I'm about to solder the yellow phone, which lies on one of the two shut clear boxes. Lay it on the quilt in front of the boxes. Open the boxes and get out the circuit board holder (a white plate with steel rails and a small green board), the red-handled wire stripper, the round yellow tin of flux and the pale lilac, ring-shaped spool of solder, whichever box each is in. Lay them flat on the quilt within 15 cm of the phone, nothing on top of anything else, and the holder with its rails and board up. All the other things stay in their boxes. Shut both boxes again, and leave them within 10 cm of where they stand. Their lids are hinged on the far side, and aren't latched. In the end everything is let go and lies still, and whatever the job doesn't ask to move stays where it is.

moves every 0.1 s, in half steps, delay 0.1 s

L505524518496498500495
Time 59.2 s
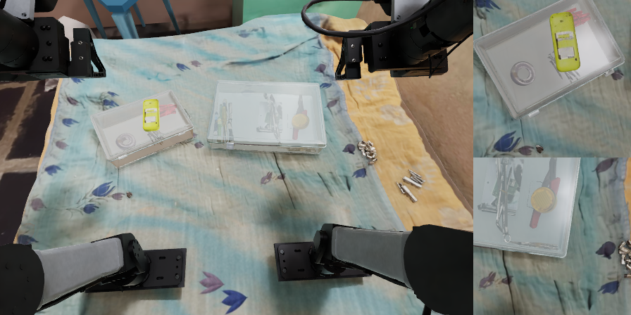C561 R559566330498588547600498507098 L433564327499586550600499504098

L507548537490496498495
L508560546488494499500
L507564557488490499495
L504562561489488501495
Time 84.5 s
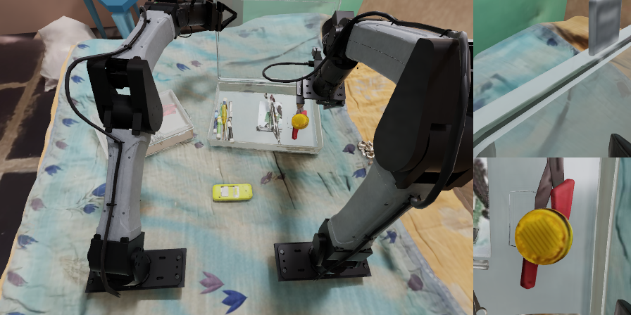C561 R556619359501597525600500494073 L498589424576527559564486424061

R497514520500504500500 L505498488494508496500
R497514520 L506498490495508496500
R497516520 L504498491495508496500
R494512519 L504498491495508496500
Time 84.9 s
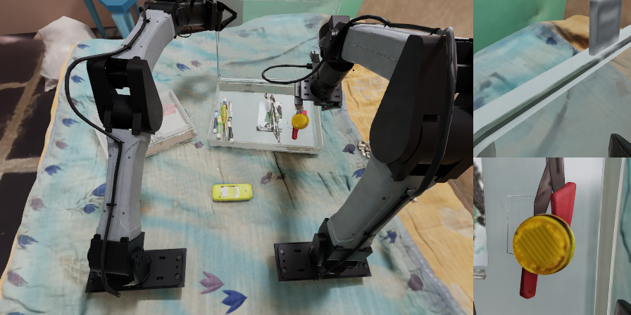C561 R556622360501597524600500493073 L498589424576528559564485424061

R495504516 L506498490495506496500
R494500514 L507498492495506496500
R497498513 L505500493496506497500
R497498511 L505500493496506497500
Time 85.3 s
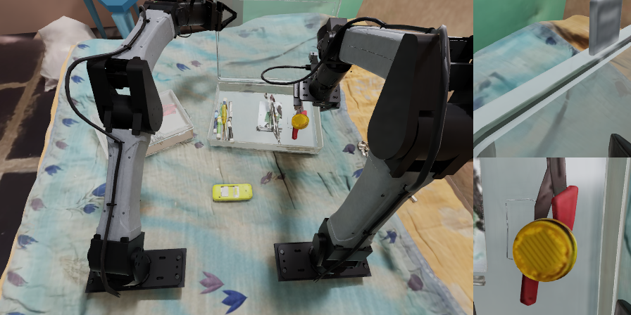C561 R556623361501597524600500493073 L498589424576528559564485424061

R497498511 L505498493496506497500
R497498511 L505498493496506497500
R497498511 L505500493498506496500
R497498511 L505498493498506496500
R497498511 L505500493498506496500
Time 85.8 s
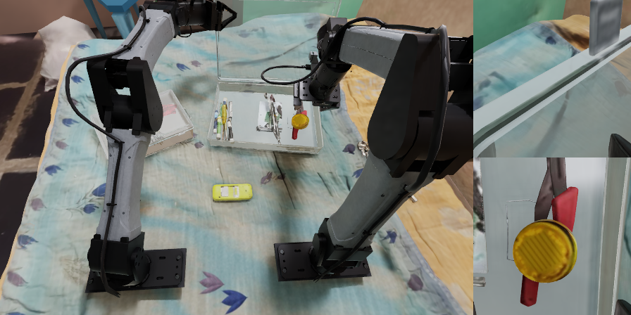C561 R556623362501597524600500493073 L498589424576528559564485424061

R496500506 L505498493498506496500
L505500493498506496500
L505500493498506496500
L505500493498506496500
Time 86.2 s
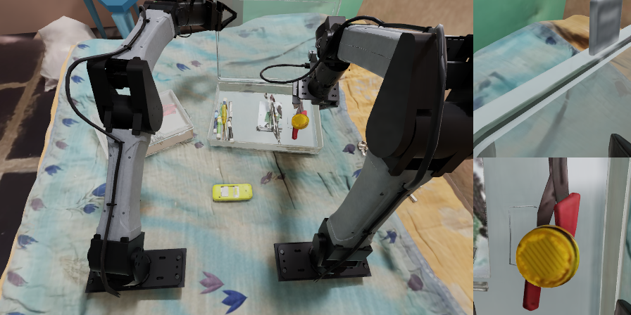C561 R555623363502597525600500492073 L498589424576528559564485424061

L504498491496506497500
R501530502498502492500 L506500490496506497500
R502558504498504487500 L504500491496506497500
R503572501497504486500 L504500491496506497500
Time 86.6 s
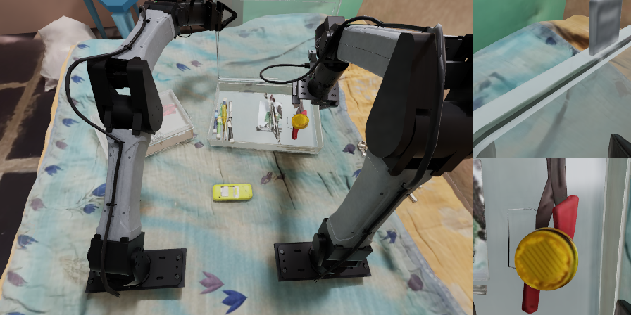C561 R555624363503597525600499492073 L498589424576528559564485424061

R504576495495504487500 L504498491496506497500
R509560500498506487500 L505498493496506497500
R509546504503506487500 L505498493496506497500
R507540501501504488500 L504498491496506497500
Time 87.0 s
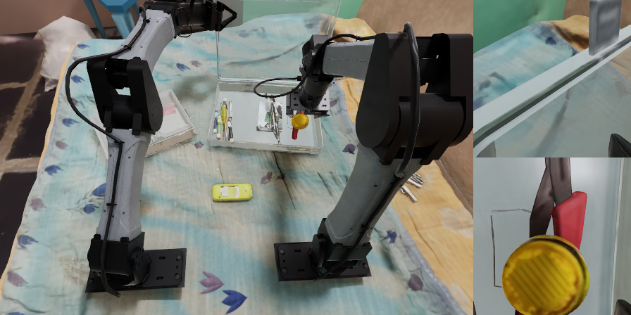C561 R555635363510597523599492491073 L498589424576528558564485424061

R505536497500504491500 L505498493498506496500
R507532496498504492500 L505500493498506496500
R506530495499502494500 L505500493498506496500
R504522491 L505500493498506496500
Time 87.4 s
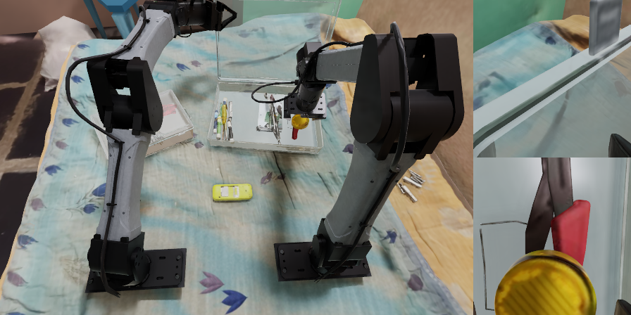C561 R555639365514596524599488489073 L498589424576528558564485424061

R503522489 L505500493496506497500
R503524489 L505500493496506497500
R503528489 L505500493496506497500
R503526487 L505498493496504497500
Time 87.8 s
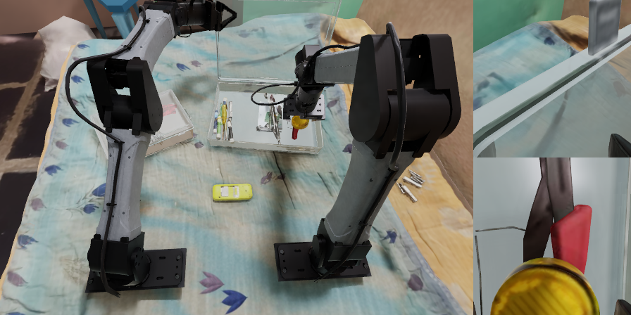C561 R555641365515596525599487489073 L498589423577528558563485424061

R503520487 L505500493
R503514489 L506500495
R503512487 L506500495
R502512486 L504500495
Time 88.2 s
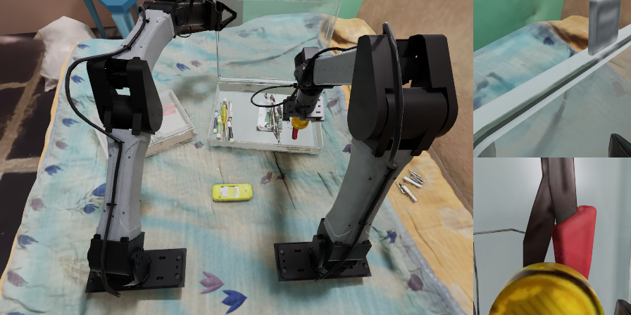C561 R555642365515596525599487489073 L498589423577528558563484424061

R503512485 L504500494
R503512485 L506500495
R503512485 L506500495
R503512485 L506500495
R503512485495502498500 L504500495
R503510487 L504500494
R503506492 L504500495
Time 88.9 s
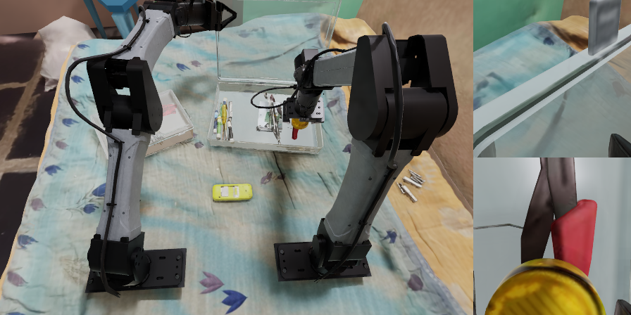C561 R555643365515596524599487489073 L498589423577528558563484424061

R501504493 L506500495
R501504493 L506500495
R501504493 L504500495
R501504493 L504500494
R501504493 L504500495
R501504493 L506500495
R501504493 L506500495
R499504494 L506500495
R500502496 L504500494
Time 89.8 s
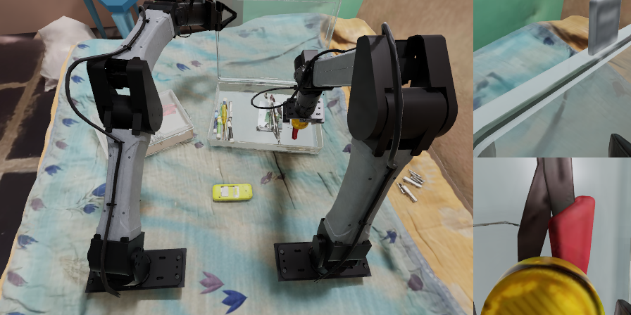C561 R556643364516596524598486488073 L498589423577528558563484424061

L504500495
L504500495
R499502498498500501460 L504500495
R499502498498500501460 L504500495
R499502498498500501460 L504500495
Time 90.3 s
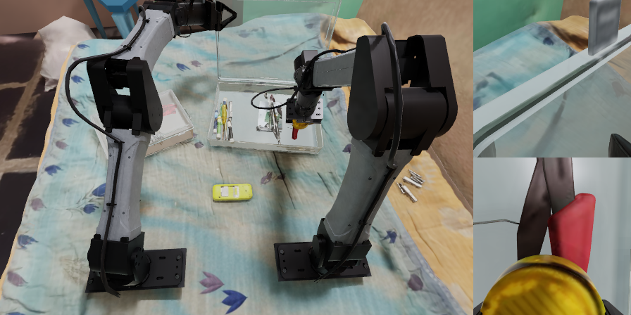C561 R556644364516596523598486488055 L498589423577528558563484424061

R499500498500498500460 L504500495
R499500498500500500460 L504500495
R493452504 L504500495
R486404507 L504500495
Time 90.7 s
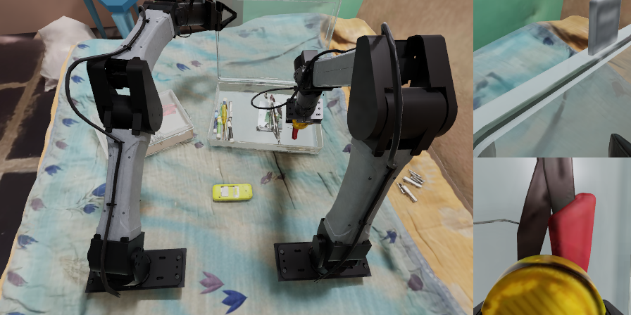C561 R556644364516596523598486488055 L498589423577528558563484424061

R465370498501496502490 L504500495
R448350491506492504490 L503500496
R437382460506488504490
R433424444505486506490
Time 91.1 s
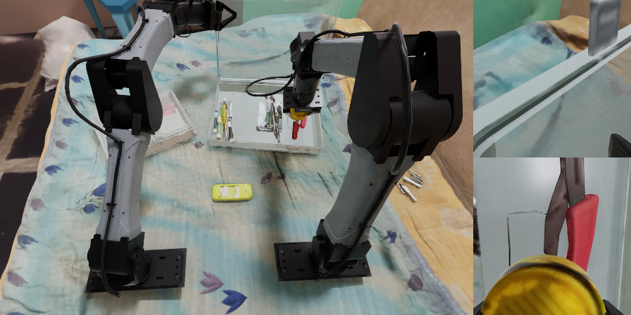C561 R550630363515596522599487492055 L498589423577528557562483424061

R435462434502486508490
R452482446501490506490
R450480454505492509490
R441474458508490512490
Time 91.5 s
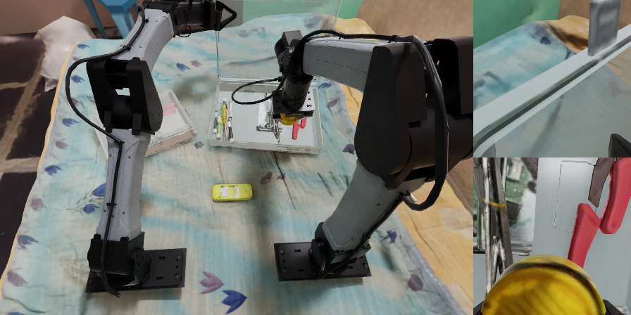C561 R540626353513597521599487500055 L498589423578528557562483423061

R431472452511488512490
R441470467514490513490
R439472468514490513490
R436474467512490514490
